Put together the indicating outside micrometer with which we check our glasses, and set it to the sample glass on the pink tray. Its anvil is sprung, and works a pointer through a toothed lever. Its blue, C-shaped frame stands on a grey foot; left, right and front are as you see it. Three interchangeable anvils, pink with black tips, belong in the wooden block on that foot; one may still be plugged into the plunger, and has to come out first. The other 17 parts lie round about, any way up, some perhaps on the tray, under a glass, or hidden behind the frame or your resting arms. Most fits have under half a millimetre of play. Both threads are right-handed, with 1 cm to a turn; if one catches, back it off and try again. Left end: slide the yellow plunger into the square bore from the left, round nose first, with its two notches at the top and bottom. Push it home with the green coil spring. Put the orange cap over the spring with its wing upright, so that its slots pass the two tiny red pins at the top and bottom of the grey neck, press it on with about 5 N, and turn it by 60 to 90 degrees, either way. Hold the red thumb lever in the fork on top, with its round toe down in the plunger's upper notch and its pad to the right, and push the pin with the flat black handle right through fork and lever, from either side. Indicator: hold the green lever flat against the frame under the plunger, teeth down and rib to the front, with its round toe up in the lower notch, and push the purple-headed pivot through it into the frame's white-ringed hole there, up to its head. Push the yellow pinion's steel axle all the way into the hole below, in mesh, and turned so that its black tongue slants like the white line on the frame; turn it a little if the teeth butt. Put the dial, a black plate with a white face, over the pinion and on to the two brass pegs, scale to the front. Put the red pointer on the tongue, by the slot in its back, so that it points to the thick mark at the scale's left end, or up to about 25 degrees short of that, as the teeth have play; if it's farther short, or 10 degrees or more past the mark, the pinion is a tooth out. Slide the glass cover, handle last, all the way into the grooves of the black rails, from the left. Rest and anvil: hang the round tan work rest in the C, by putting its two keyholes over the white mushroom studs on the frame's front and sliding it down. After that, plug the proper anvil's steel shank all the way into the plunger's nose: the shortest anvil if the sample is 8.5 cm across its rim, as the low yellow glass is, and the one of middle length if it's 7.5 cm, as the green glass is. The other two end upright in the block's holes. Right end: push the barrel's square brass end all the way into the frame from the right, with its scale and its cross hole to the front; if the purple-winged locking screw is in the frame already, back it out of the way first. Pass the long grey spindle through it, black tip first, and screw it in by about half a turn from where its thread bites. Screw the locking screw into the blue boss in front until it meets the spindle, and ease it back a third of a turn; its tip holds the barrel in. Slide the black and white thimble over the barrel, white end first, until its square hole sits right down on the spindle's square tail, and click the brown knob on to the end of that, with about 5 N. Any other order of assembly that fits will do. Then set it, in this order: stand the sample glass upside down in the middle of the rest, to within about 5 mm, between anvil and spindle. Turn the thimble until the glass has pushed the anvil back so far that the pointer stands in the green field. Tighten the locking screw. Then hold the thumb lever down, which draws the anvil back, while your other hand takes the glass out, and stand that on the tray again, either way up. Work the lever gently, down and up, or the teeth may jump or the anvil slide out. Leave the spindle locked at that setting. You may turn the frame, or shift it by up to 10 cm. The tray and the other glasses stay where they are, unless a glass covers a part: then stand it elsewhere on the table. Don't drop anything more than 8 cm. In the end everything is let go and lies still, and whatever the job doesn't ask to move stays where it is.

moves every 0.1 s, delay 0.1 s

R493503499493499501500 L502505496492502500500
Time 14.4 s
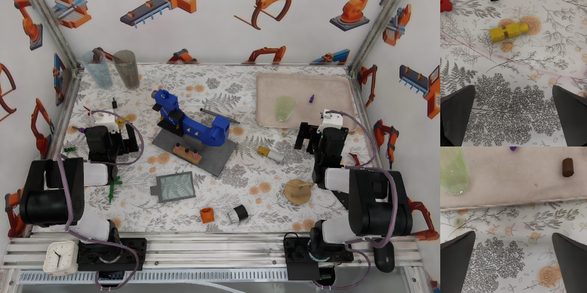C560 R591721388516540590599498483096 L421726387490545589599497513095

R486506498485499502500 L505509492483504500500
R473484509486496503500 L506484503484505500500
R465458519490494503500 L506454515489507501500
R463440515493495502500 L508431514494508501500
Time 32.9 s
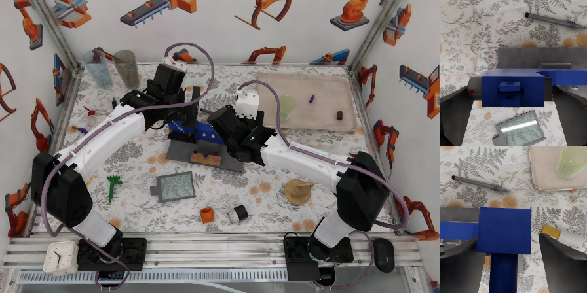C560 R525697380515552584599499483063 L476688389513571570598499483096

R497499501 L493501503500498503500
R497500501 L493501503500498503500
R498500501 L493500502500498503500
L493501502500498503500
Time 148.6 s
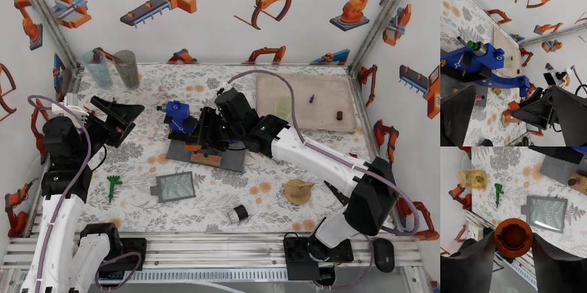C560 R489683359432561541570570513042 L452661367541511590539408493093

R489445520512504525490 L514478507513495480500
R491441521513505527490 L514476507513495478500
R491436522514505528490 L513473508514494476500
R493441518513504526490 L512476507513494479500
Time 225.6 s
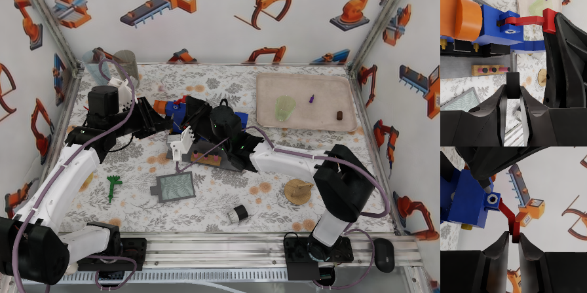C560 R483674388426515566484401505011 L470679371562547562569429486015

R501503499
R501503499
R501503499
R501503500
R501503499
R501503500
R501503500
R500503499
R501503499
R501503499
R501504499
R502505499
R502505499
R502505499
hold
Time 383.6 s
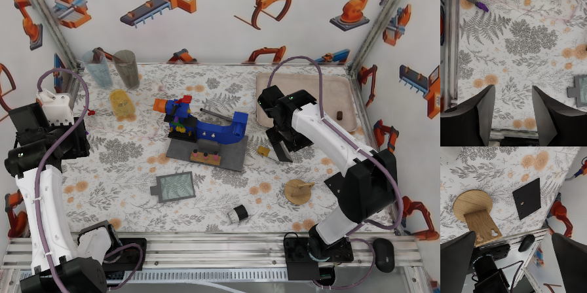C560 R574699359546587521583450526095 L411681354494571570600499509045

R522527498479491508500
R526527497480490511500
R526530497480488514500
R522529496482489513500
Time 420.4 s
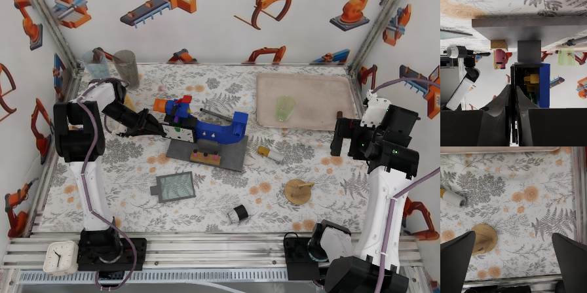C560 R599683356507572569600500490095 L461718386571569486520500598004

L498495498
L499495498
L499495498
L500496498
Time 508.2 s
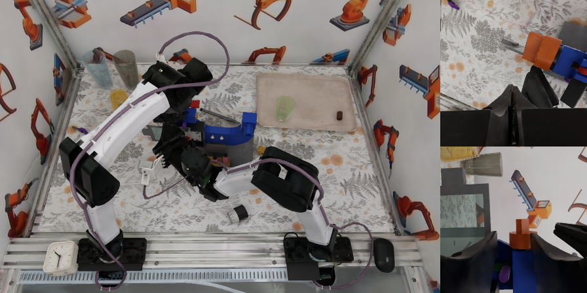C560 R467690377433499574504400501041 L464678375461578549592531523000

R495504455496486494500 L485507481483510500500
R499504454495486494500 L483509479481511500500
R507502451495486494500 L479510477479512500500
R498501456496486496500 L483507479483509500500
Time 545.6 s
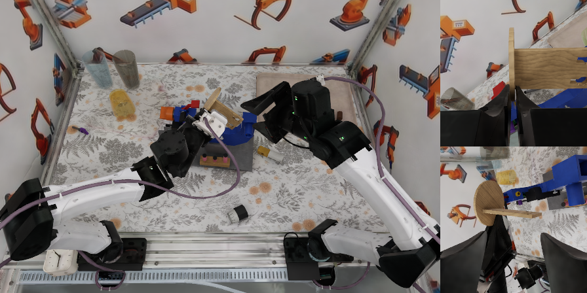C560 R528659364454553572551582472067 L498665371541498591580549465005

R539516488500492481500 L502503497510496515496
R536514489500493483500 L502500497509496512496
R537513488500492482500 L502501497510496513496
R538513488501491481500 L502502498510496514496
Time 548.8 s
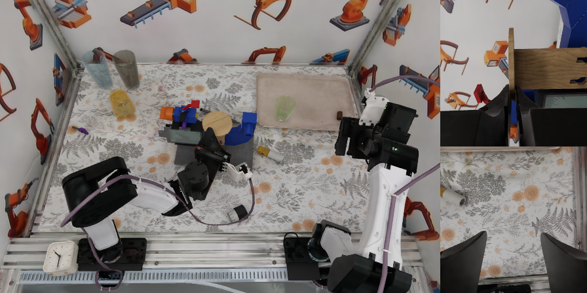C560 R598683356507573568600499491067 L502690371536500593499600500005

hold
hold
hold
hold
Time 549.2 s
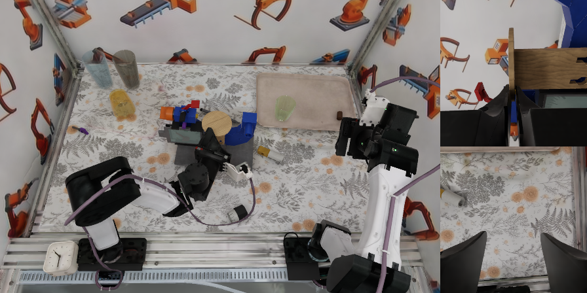C560 R599683356507573569600499491067 L502689370535499594501600501005

hold
L501502500
L501502500
hold
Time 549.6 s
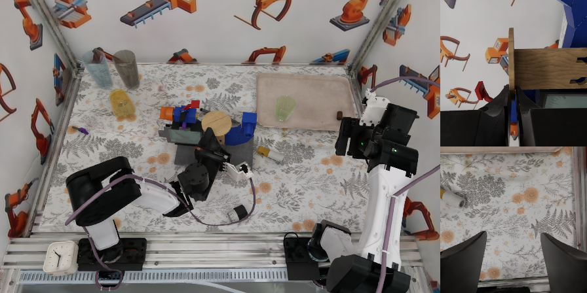C560 R599683356507572569600499491067 L502690370535498594501600501005

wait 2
L501500500500501500496
L503500501500502500496
L502500504
L501500506
L501500506
L502500505
L502499504
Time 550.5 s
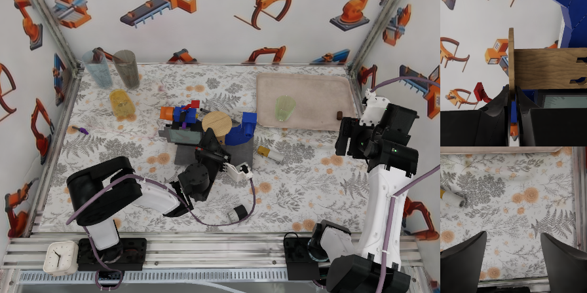C560 R599683356507572569600499491067 L502690370535499594500600501005

L501499504
L501499504
L501499504
L501499504
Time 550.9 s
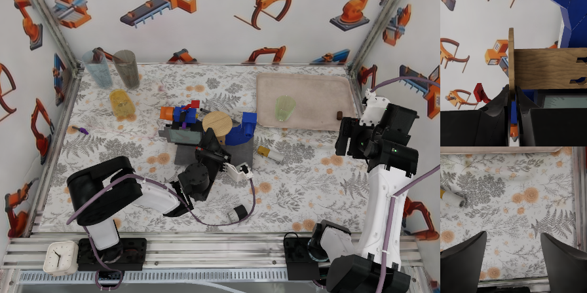C560 R599683356507572569600499491067 L502690371536499593500600501005

L501499503
L502499501
L502499501
hold
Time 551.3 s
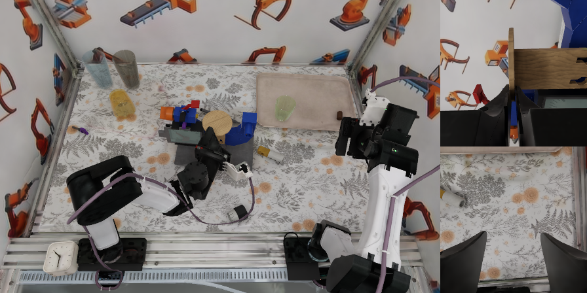C560 R599683356507572569600499491067 L502690371536499593500600501005

hold
L501498501
L501498500
L500498500
L500498501
L500498501
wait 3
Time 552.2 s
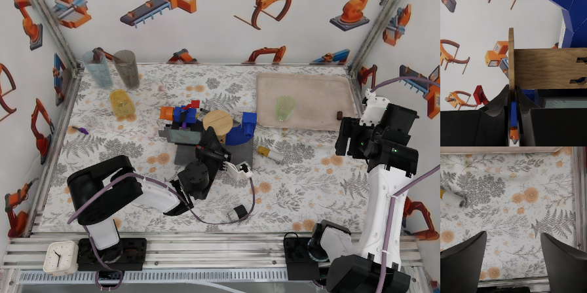C560 R599683356507572569600499491067 L502690372537498593501600502005

hold
L500500500
L501501501
L501501502499500501496
L501501504
L502502505
L502503505
L501502507
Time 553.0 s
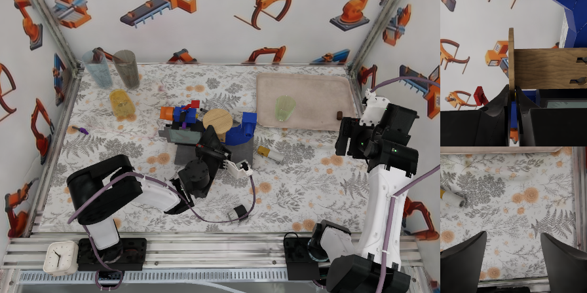C560 R599683356507572569600499491067 L503690373536499593500600501005

L500501508
L500501509500499500496
L500501506
L500501504
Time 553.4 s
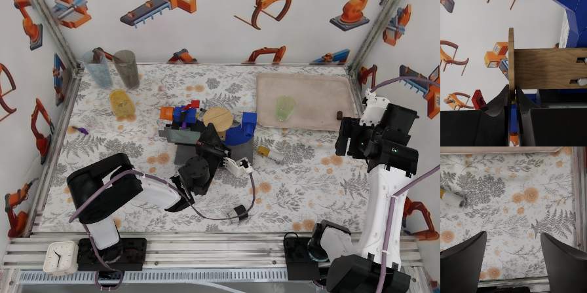C560 R599683356507572569600499491067 L503690375536499593500600501005

L499501502
L499501502
L499501502
L499501502
L499501502
L499501502
L499501502
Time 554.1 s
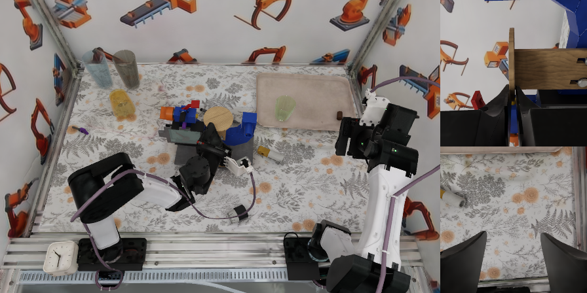C560 R599683356507572569600499491067 L503690375536499593500600501005

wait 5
L498500501
L498501501
L498502501
L498503501
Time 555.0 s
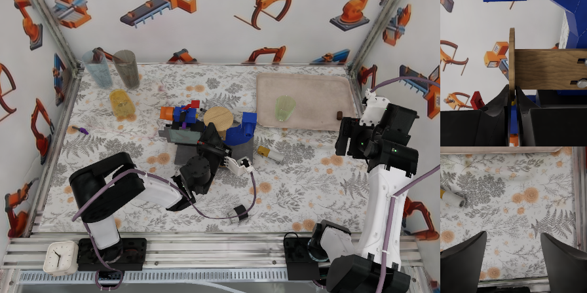C560 R599683356507572569600499491067 L503690375536499593500600501005

L498503500500500499496
L498504500
L498506500
L498506500
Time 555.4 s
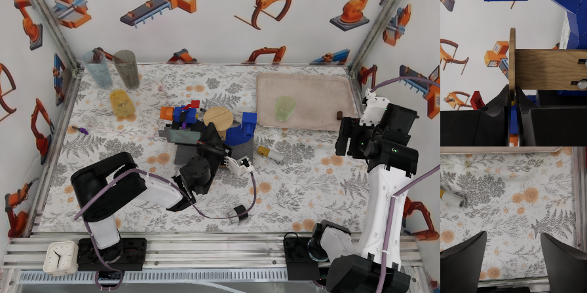C560 R599683356507572569600499491067 L503690375536498593501600502005

L499507500
L498508500
L498509500
L498512500
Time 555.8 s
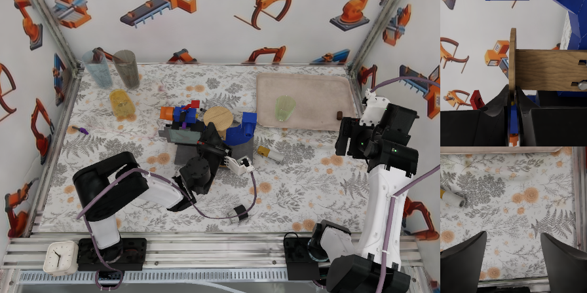C560 R599683356507572569600499491067 L503690375535497594503600503005

L499514500498501503495
L499514499498501503495
L499513499497501504495
L499513499497501504495
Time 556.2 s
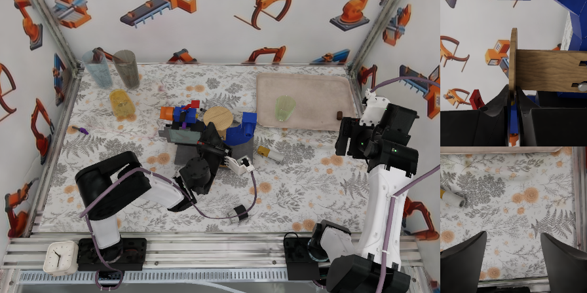C560 R599683356507572569600499491067 L503690376535495594504600504005

L499514499497501504495
L499514499497501504495
L499513499497501504495
L499514499497501504495
L499513499497501504495
L499513499497501504495
L499514499497501504495
L499513499497501504495
L499514499497501504495
L499513499497501504495
L499514499497501505495
L498513499497502505495
L497513499497502505495
L497512498497502504495
L496512498497502504495
L496512498497502504495
L495513498497501504495
L495515498497501504495
L496516498497501504495
L497517498497501505495
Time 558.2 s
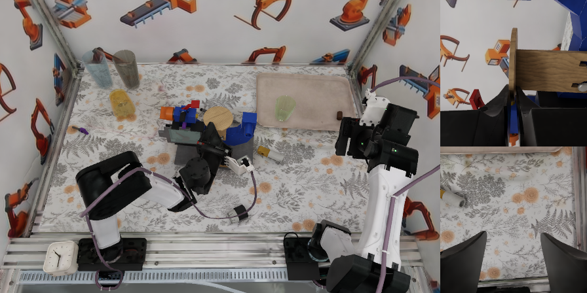C560 R599683356507572569600499491067 L503690376535495594504600504006

L497517498497501505495
L498517498497501505495
L498517498496501505495
L497517498496501505495
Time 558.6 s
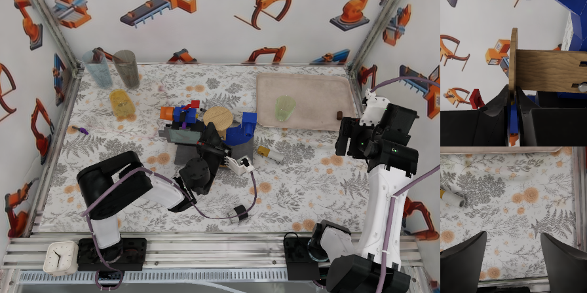C560 R599683356507572569600499491067 L503690376535494594505600504006

L497518498496501505495
L497517498496501505495
L497517498496501505495
L497517498496501505495
L498518498496501505495
L498517498496501505495
L498517498496501505495
L497517498496501505495
L497517498496501505495
L499517499495502506495
L500517499495504508495
L501512499495504507495
L501507500495505507495
L501505501496506506495
L500501501496505505495
L499501502497505503495
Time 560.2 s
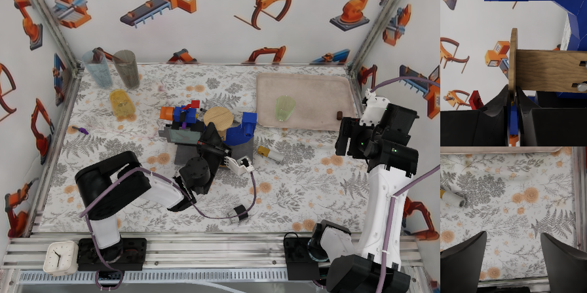C560 R599683356507572569600499491067 L503690376536496593503600503006

L498500502498504502495
L498501502499504502495
L497502502499503502495
L497504502499503502495
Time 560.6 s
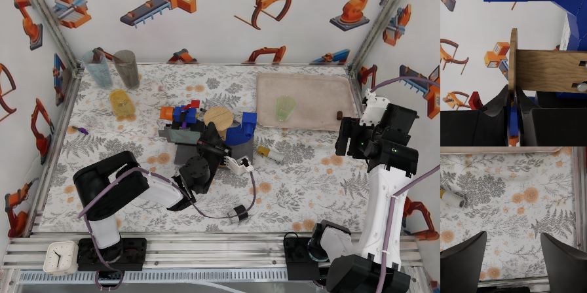C560 R599683356507572569600499491067 L503690376536497593503600502006

L497506502499503502495
L497509502499503502495
L498512501498503503495
L498512501498503503495
L498512501498503503495
L498512501498503503495
L498512501498503503495
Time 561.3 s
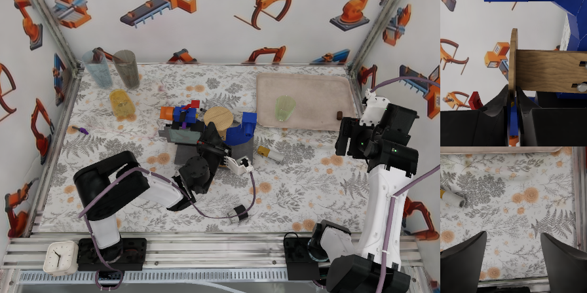C560 R599683356507572569600499491067 L503690376537496593503600503006

L498512501498503503495
L497513501498503503495
L498512501498503503495
L498512501498503503495
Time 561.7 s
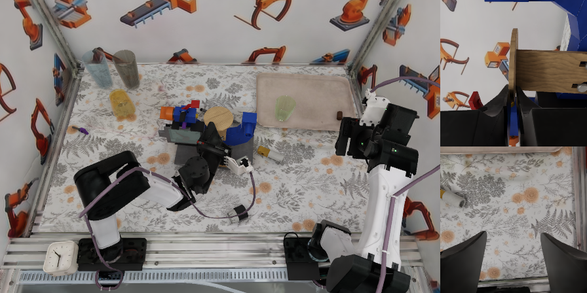C560 R599683356507572569600499491067 L503690376537496593503600503006

L498512501497503504495
L498512501497503504495
L498513501497503504495
L498513501497503504495
L498513501497503504495
L498513501497503504495
L497512501497503504495
L497512501497503505495
L495510500497502505495
L494508500497501504495
L494507500497502504495
L494505499498502503495
L494507499498502503495
L494508499498501503495
L495511499498501503495
L496513499497501504495
L496514499497501504495
L496514499497501504495
L496513499497501504495
L496513499497501504495
L496514499497501504495
L496514499497501504495
L496514499497501504495
L496514499497501504495
L496514499497501504495
L496513499497501504495
L496513499497501504495
L496514499497501504495
L496514499497501504495
L496513499497501504495
L496513499497501504495
L496514499497501504495
L496512499497501504495
L496511499497501504495
L496510499497501504514
L496509498497501504505
L496509498497501504500
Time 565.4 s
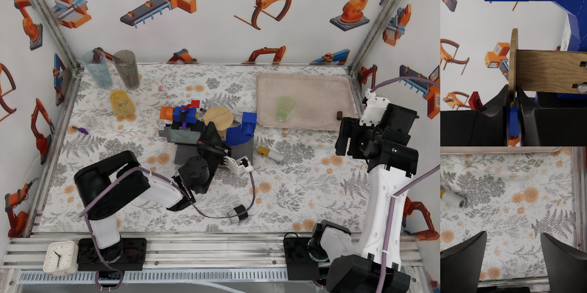C560 R599683356507572569600499491067 L503690376537496593503600503011

L499509496497502504495
L499508496498502503500
L499507496498502503500
L499507496498502503500
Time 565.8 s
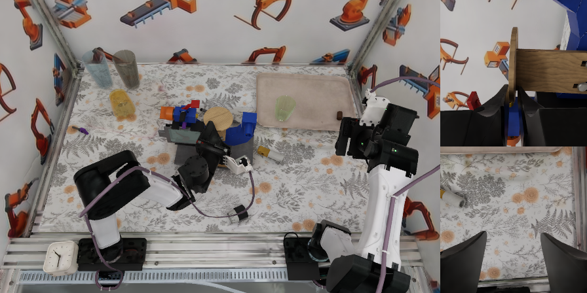C560 R599683356507572569600499491067 L502691377537496593502600503009

L499507496498502502500
L499507496498501502500
L499506496498501502500
L499505496
L499505497
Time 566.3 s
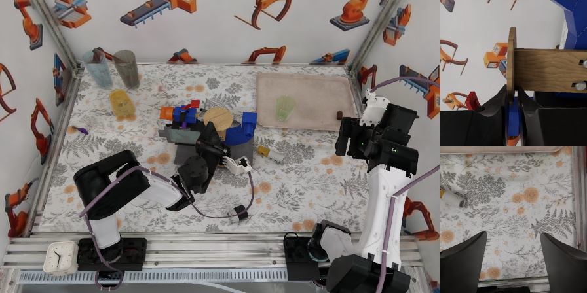C560 R599683356507572569600499491067 L502692376537498593501600502009

L501499497
L501498498
L501498498
L501498498
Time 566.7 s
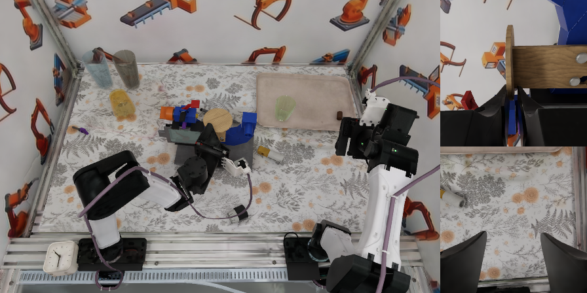C560 R599683356507572569600499491067 L502693376537499593499600501009

L501498498
L500498499
L500498500
L500498500
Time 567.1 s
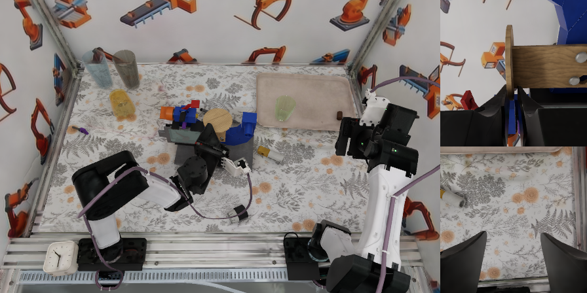C560 R599683356507572569600499491067 L501693376537500593500600501009

L500498500
L500498500
L499498500
L499497500
L499499500
L499500500
L500503500
L502504500
L502503500
L502503500
L502503500
L502503500
L502503500
L502503500
L502503500
L501503500
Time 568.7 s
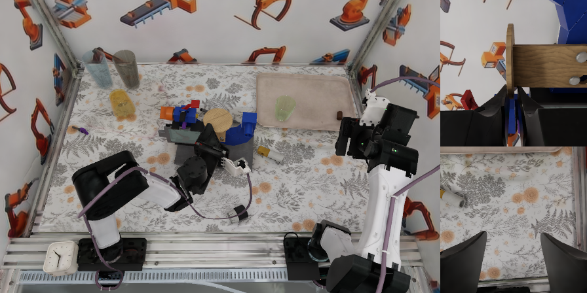C560 R599683356507572569600499491067 L501693376537499593501600501009

L501503500
L501503500
L501503500
L501503500
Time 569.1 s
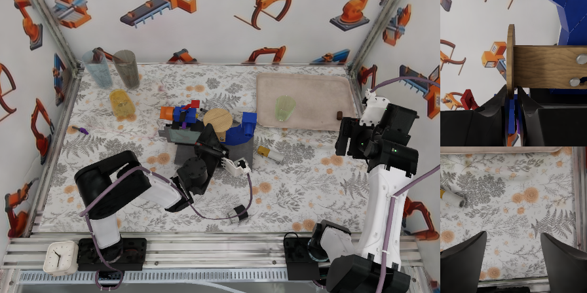C560 R599683356507572569600499491067 L502693376537498593502600502009

L501502500
L500502500
L501502500
L501502501
L500502501
L500502500
L500502500500500500500
L501505500
L500508500
L500511500499500502500
L500512500498500503500
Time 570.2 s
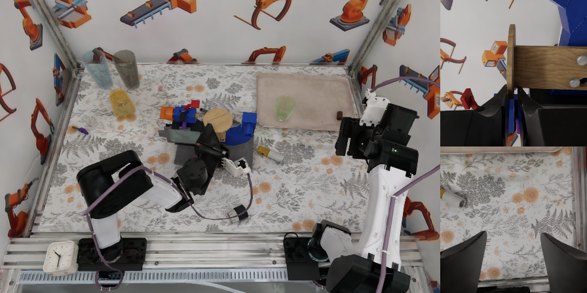C560 R599683356507572569600499491067 L502693376537496593503600503009

L501512500498500503500
L500512500498500504500
L500512500498500504500
L500512500497500504500
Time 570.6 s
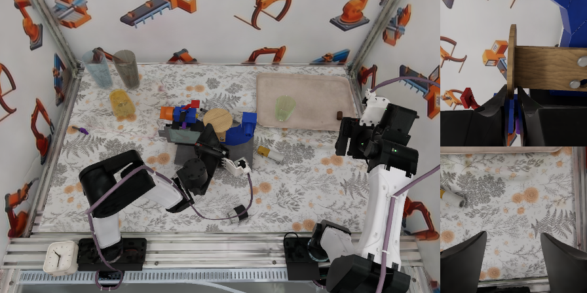C560 R599683356507572569600499491067 L502693376536495593504600503009

L501512500497500504500
L501512500497500504500
L500512500497500504500
L500511500497501504500
L501511500497501504500
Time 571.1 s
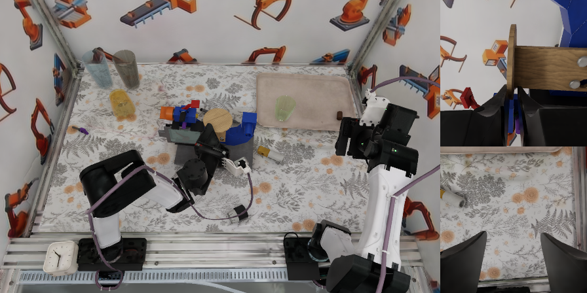C560 R599683356507572569600499491067 L502693376536495593504600504010

L501511500497501504500
L500510500498501504500
L500510500498501504500
L500510500498501504500
L500510500498501504500
L500510500498501504500
L500510500498501504500
L500510500498501504500
L500510500498501503500
L500510500498501503500
L500510500498501503500
L500506500498500502500
L499503500499500501500
L499503500499500501511
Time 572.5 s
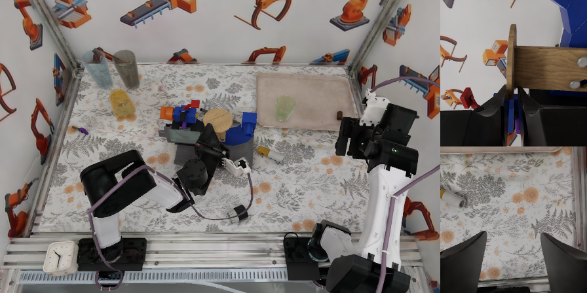C560 R599683356507572569600499491067 L502693376536495593504600504010

L500503500499500501511
L500501500500500500507
L500498500
L499497500
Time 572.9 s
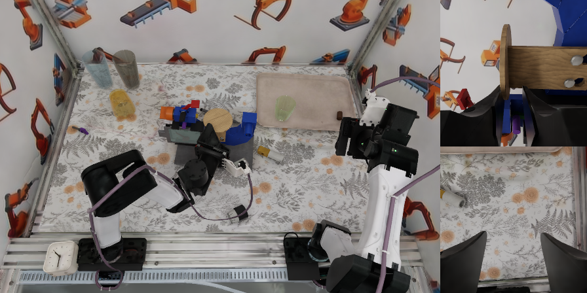C560 R599683356507572569600499491067 L502694376536497593502600503022

L500498500
L500498500
L500498500
L500498500
L500498500
L500498500
L500498500
L500498500
L500498500
L500498500
R491497498496496497500 L497497498
R482495496492491494500 L495496497
R472487496490484490500 L489496492501499498500
R468481497490481488500 L483496488
R470479495491480485500 L471501485497496495500
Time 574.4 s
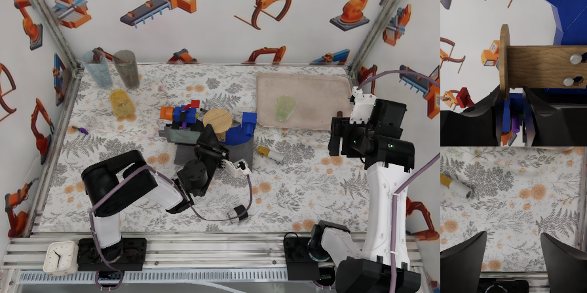C560 R592681356502576565600495503067 L501695375537496593503600503022

R472481491491480484500 L461506483493493493500
R475482488492480483500 L454507483489488490500
R478482488493480482500 L451506486486485487500
R481483488495480481500 L454487489489484479500
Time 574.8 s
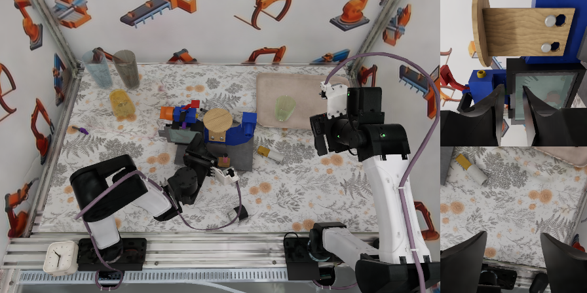C560 R580675355496580560595484528067 L491702370533506594502600493022

R484484490496481481500 L455478491491483474500
R485486493496480480500 L454481491491482475500
R485486496497479480500 L453487491490481477500
R486488499497479480500 L452489490489481478500
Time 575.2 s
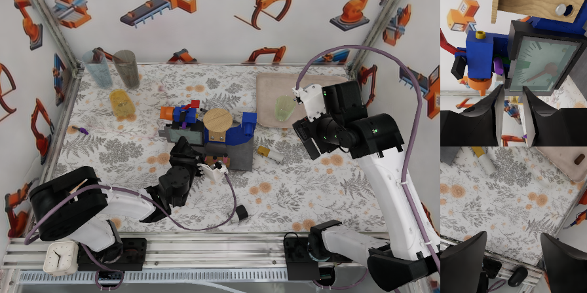C560 R570669352495583556580470552067 L480698366521514597525595481022

R489490500498480480500 L450490491489481478500
R489490503498480480500 L450490490489481477500
R486490506499478480500 L453489490489482477500
R484491509499477481500 L456485491490483476500
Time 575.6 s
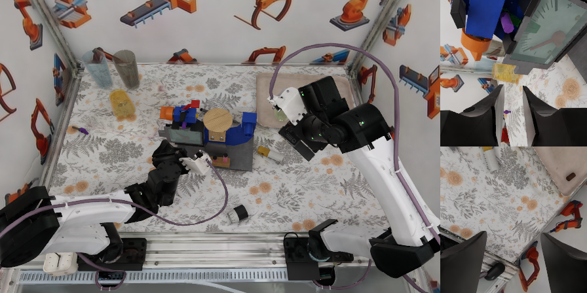C560 R565667353496584553564461566067 L468698363511523597543587474022

R484492511499476481500 L459480492491483475500
R484494513499476481500 L462478491491484474500
R482494514500476481500 L465479490491485474500
R479496515500476481500 L467480490491487474500
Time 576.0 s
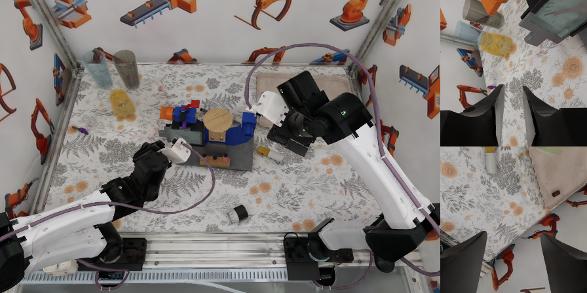C560 R558666356497586551541454579067 L455696361499535594563573473022

R478497515500476481500 L468480489491487474500
R476498515500475481500 L470479489492489473500
R475499513500475481500 L472477489492490473500
R474500512501475481500 L470475491494489473500
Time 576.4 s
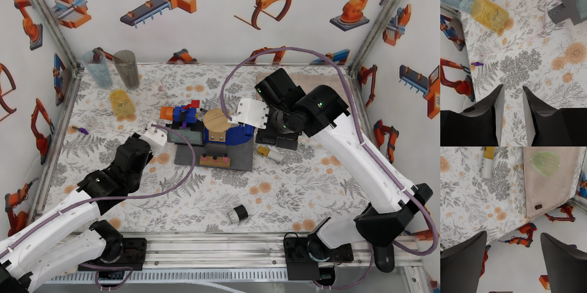C560 R550666361498587550514451586067 L443694359493549587581554476022

R473501511501475481500 L470471492495489473500
R472502511501475481500 L469470492496488474500
R470502511501475481500 L469468493498489475500
R480500508501482485500 L484472495501495482500
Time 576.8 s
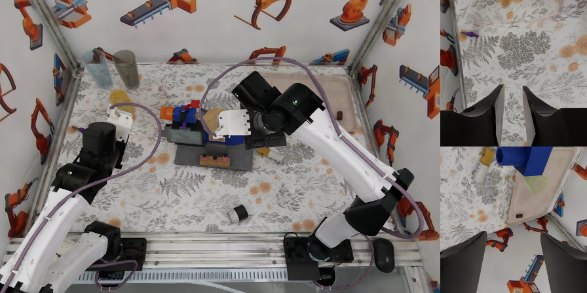C560 R541668364498587548485452586067 L429691357488561578594531490022

R479501507501482485500 L484474496501495483500
R477501506501480484500 L482476496499495483500
R469503505501476482500 L467473497498489481500
R466507503501475481500 L466470497499489481500
